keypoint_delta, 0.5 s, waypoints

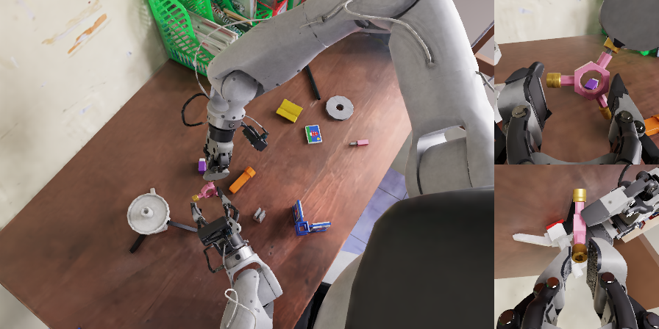R -83 747 262, -21 81 -54, 43 -42 -80, 15. L -100 784 217, -50 -9 86, 87 -7 50, 59. Camera 903, 0 93 36, 100 0 0

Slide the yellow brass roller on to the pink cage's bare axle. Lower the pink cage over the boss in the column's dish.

R498505496506495488493507511 L501500500464503480534497520
